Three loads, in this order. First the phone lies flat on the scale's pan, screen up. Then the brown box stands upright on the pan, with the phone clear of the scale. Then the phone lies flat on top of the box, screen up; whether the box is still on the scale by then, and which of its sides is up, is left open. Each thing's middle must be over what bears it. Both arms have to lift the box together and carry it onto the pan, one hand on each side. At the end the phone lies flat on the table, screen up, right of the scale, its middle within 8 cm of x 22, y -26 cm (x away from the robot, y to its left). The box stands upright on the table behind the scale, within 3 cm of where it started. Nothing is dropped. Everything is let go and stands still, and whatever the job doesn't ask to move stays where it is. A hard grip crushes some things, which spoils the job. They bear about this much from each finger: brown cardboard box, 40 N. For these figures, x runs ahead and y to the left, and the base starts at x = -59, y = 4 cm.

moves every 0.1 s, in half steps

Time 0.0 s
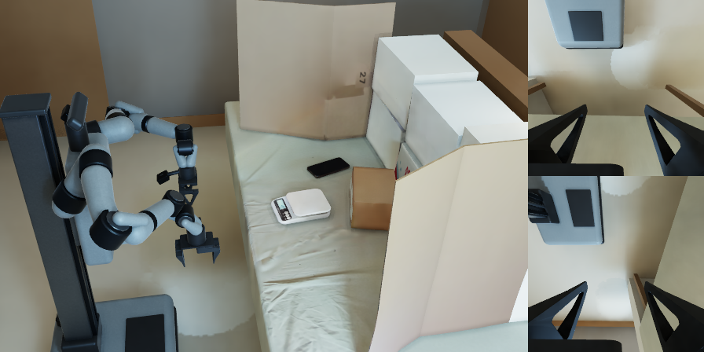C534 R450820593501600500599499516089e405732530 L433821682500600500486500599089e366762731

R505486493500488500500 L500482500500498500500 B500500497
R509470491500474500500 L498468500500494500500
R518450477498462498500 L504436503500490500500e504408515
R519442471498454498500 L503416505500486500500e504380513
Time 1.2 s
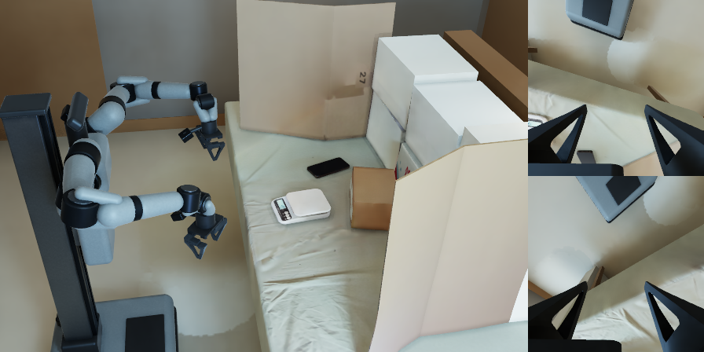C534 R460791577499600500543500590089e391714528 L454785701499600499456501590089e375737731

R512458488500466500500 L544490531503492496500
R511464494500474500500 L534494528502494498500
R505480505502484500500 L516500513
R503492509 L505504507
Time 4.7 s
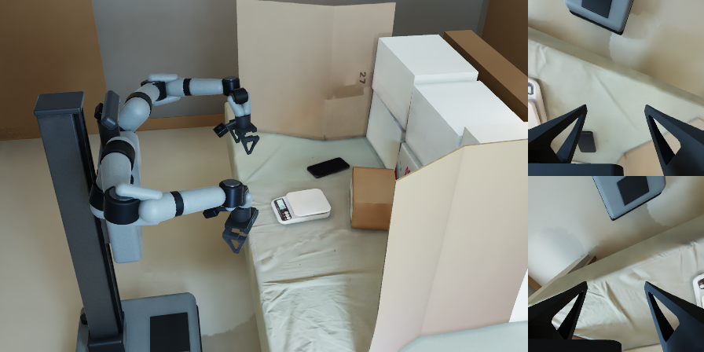C534 R485785577499600500529500596089e416714531 L484784708500600500452500588089e403735732

B519498500
B519498500
B519498500
B519498500
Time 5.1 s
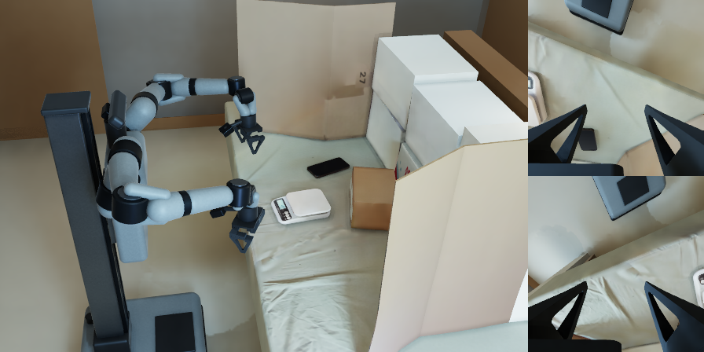C534 R490785577499600500529500596089e421714531 L489784708500600500452500588089e408735732

B519498500
B519498500
B519498500
B519498500
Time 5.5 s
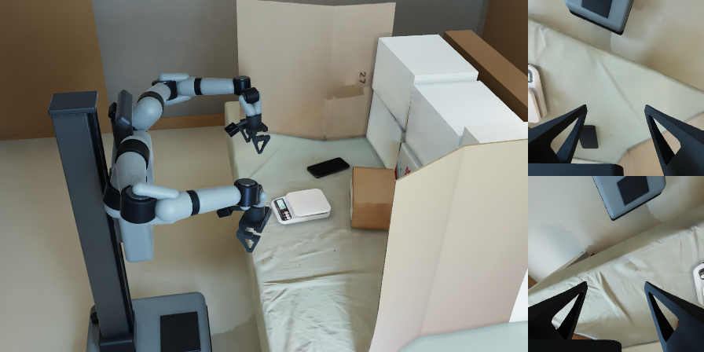C534 R495785578499600500529500596089e426714532 L494784709500600500452500588089e413735733

B520497500
B519497500
B519497500
B519498500
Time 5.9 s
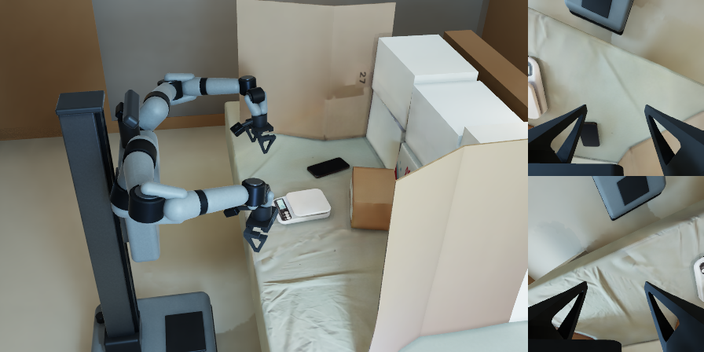C534 R500785578499600500529500596089e431714532 L499784709500600500452500588089e418735733

B519498500
B519498500
B519498500
B519498500
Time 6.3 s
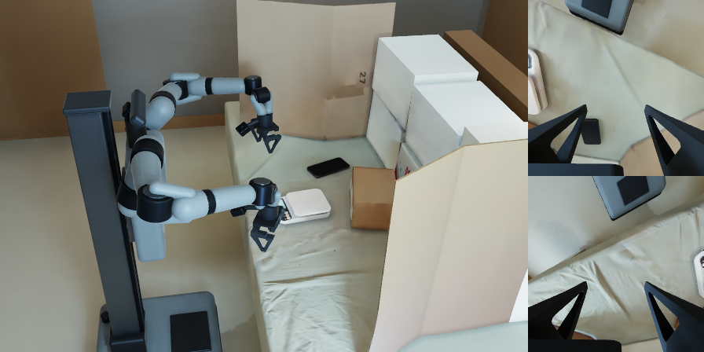C534 R505785579499600500529500596089e436714532 L503784710500600500452500588089e423735733

B519498500
B519498500
B519497500
B519497500
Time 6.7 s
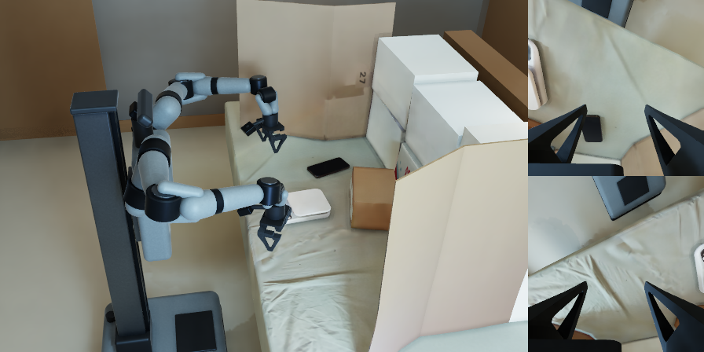C534 R509785579499600500529500596089e440714533 L508784710500600500452500588089e427735734

B519497500
B519498500
B519498500
B519498500
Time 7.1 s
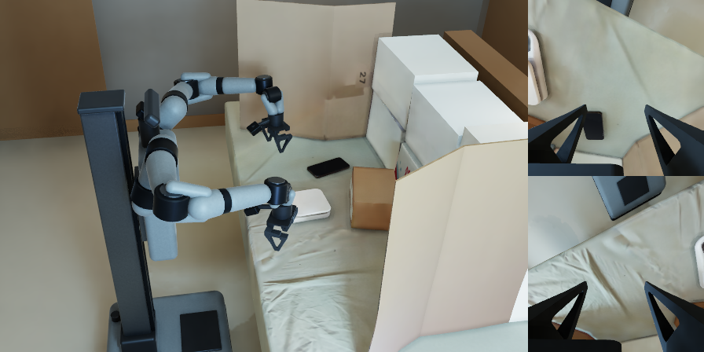C534 R515785580499600500529500596089e446714533 L513784710500600500452500588089e432735734

B519498500
B519498500
B519498500
B519498500
